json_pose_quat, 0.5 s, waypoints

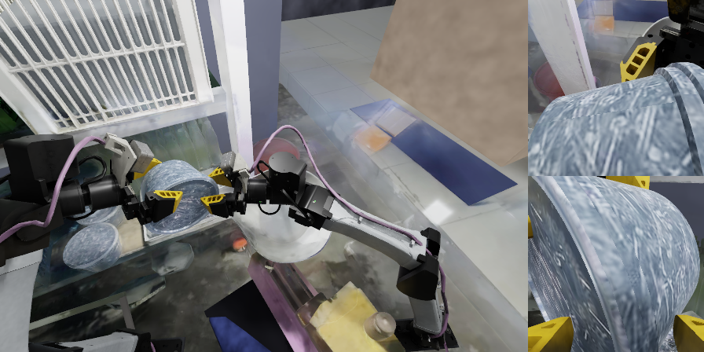R 271 164 412, 12 99 -1, 99 -12 0, 56. L 260 239 466, 53 -74 -42, -82 -56 -4, 93. Camera -54 55 836, 64 -4 -77, -7 -100 -1
{"right": {"position": [0.271, 0.164, 0.412], "rotation": [0.467, -0.534, -0.469, -0.526], "gripper": 0.056}, "left": {"position": [0.260, 0.239, 0.466], "rotation": [0.236, 0.741, -0.402, 0.483], "gripper": 0.093}}

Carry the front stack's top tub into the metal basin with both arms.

{"right": {"position": [0.266, 0.136, 0.437], "rotation": [0.471, -0.510, -0.453, -0.560], "gripper": 0.048}, "left": {"position": [0.256, 0.190, 0.473], "rotation": [0.298, 0.696, -0.442, 0.481], "gripper": 0.052}}
